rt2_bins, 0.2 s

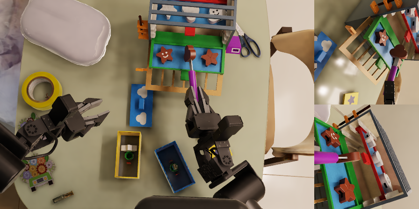R 423 -43 189, 94 26 -21, 16 -90 -41, 18. L 361 208 203, 49 -66 -57, -81 -59 0, 29. Camera 163 45 1168, 22 1 -97, 5 -100 0

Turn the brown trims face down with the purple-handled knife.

0 128 128 128 155 133 130 255 128 128 128 128 128 128 184
